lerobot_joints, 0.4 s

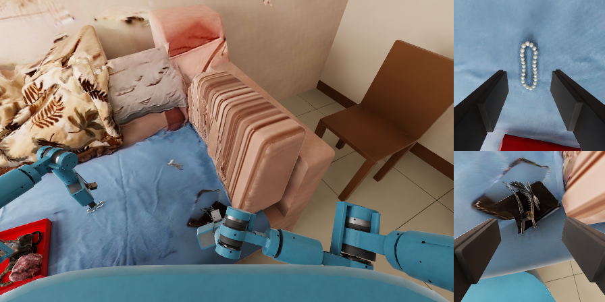R joints -59 100 16 -85 -5 88 56, 395 18 111, 58 10 -81, 31 -94 10, 59. L joints -118 -61 129 -67 -40 77 29, 525 560 38, 1 -1 -100, -74 -67 0, 42. Torso joints 115. Base. Camera 60 -1 859, 68 -1 -74, -1 -100 1
{"right_j1.pos": -58.9, "right_j2.pos": 100.3, "right_j3.pos": 15.9, "right_j4.pos": -84.8, "right_j5.pos": -5.3, "right_j6.pos": 87.9, "right_j7.pos": 55.6, "right_grip.pos": 81, "left_j1.pos": -117.7, "left_j2.pos": -60.7, "left_j3.pos": 129.2, "left_j4.pos": -66.9, "left_j5.pos": -40.4, "left_j6.pos": 76.7, "left_j7.pos": 28.9, "left_grip.pos": 58, "t1.pos": 114.8, "forward.pos": 0.0, "left.pos": 0.0, "turn_left.pos": 0.0}

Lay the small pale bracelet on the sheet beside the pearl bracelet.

{"right_j1.pos": -58.9, "right_j2.pos": 100.3, "right_j3.pos": 15.9, "right_j4.pos": -84.8, "right_j5.pos": -5.3, "right_j6.pos": 87.9, "right_j7.pos": 55.6, "right_grip.pos": 81, "left_j1.pos": -117.6, "left_j2.pos": -62.1, "left_j3.pos": 129.3, "left_j4.pos": -62.8, "left_j5.pos": -39.9, "left_j6.pos": 73.5, "left_j7.pos": 30.4, "left_grip.pos": 58, "t1.pos": 114.8, "forward.pos": 0.0, "left.pos": 0.0, "turn_left.pos": 0.0}
